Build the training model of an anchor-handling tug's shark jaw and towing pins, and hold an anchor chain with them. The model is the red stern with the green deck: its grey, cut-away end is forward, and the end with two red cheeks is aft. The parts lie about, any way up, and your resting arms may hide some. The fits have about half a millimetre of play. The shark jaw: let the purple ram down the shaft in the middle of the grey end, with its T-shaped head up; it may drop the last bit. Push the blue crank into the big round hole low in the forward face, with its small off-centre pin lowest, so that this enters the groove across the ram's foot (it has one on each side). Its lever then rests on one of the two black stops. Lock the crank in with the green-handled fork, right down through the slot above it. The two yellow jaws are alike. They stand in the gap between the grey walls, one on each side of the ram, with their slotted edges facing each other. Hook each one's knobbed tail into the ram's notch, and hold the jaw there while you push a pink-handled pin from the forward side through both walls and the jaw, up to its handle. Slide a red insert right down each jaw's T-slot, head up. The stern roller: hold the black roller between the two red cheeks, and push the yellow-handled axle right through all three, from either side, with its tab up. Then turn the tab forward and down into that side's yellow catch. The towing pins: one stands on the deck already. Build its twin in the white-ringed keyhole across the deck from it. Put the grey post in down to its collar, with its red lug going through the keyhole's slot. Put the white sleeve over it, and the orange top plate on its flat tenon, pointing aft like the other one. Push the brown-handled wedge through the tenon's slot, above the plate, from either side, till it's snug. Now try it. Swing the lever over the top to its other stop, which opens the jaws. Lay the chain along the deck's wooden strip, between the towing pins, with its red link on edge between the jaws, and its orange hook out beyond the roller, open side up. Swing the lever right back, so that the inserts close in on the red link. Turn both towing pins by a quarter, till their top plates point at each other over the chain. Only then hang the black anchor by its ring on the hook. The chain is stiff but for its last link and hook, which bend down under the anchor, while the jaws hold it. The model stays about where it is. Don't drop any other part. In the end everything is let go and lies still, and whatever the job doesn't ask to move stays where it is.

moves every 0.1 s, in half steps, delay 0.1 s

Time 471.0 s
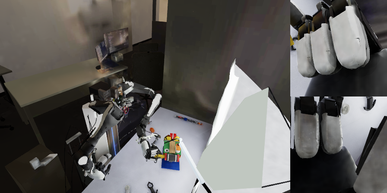C532 R440726422577519560504403525053 L523737441562575477483484403028

L487466503
L479464504
L476462505
L485476503
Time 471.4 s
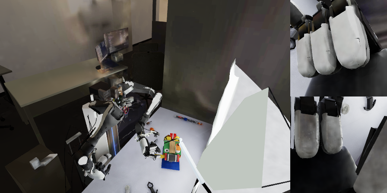C532 R440726422577519560504403525054 L521731442563574477483484403028

L494490501
hold
hold
hold
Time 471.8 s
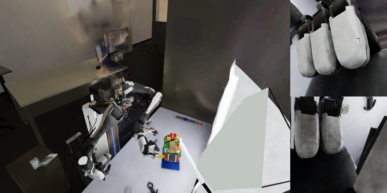C532 R440726422577519560504403525054 L520729442562575476483483403028

L498502502503500495500
L496504501506500489500
L495500503508500481500
L495496503509502477500
L502492509510502472500
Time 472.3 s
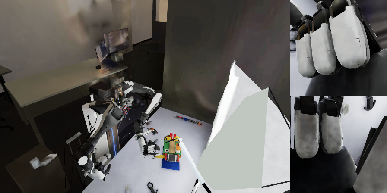C532 R440726422577519560504403525054 L520728443571568480482490402028

L511486515512500466500
L512486519512500466500
L512486519511500468500
L510484519513502468500
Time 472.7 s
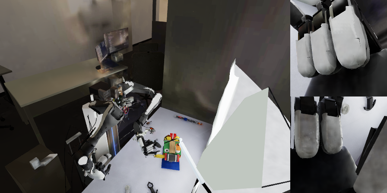C532 R440726422577519560504403525054 L522724445584552484480501402028

L516482520514502466500
L516480520514502466500
L514480519512502464500
L512480519512502466500
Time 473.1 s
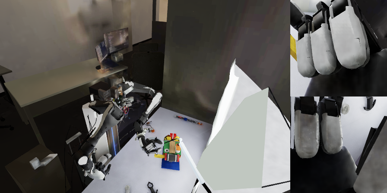C532 R440726422577519560504403525054 L525719448595527486481517403028

L510480519514502466500
L508480518514502466500
L508482518514502466500
L505484515516502467500
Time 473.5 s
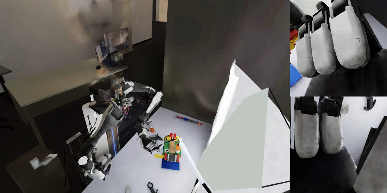C532 R440726422577519560504403525054 L526715451599504485485531406028

L503484515516502467500
L501486515516504467500
L499488514516504467500
L499488514516502467500
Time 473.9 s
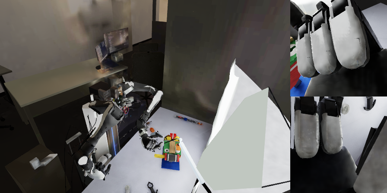C532 R440726422577519560504403525054 L526711453597483483491543410028

L495488511516504467500
L494492511516504467500
L492494510516504467500
L490496510517504467500
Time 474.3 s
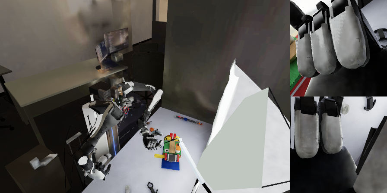C532 R440726422577519560504403525054 L525709455589462477501554416028

L488496508517504469500
L488498508517504469500
L488502510517504469500
L488504510517504469500
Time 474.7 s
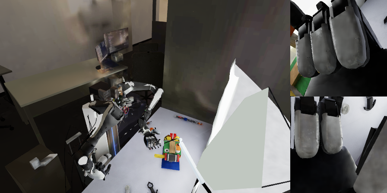C532 R440726422577519560504403525054 L521707456575443466514563424028

L486506509517506467500
L486508507517506467500
L486510509519506469500
L484510509519506469500
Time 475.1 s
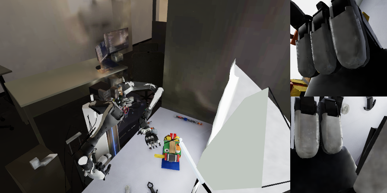C532 R440726422577519560504403525054 L518708457558432455527568432028

L484512509519506469500
L486518509519504469500
L486520509519504469500
L485522511519506469500
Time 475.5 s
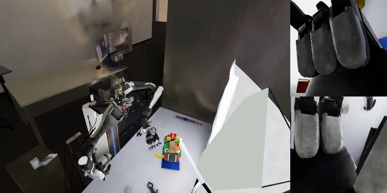C532 R440726422577519560504403525054 L514711458539428443540569440028

L485522511519506469500
L487524513519506469500
L487524513519508469500
L487526513521508470500
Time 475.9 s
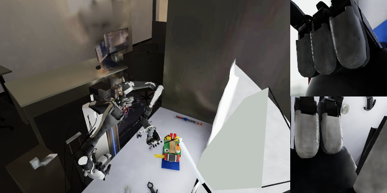C532 R440726422577519560504403525054 L510716459519430431553566447028

L488528516521506470500
L490528518521506472500
L492532519521508472500
L496532520521508470500
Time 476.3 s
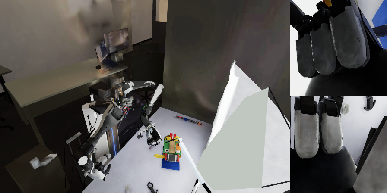C532 R440726422577519560504403525054 L507722462500439421565561454028

L497534522521508470500
L497534524521508472500
L496534526521508470500
L498534526521508470500
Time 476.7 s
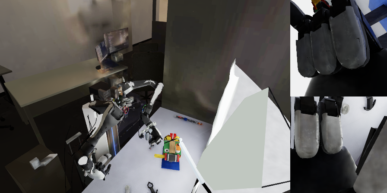C532 R440726422577519560504403525054 L507728466485452413573554458028

L500534529522508472500
L503536531522508472500
L505536532522508472500
L507536534523508470500
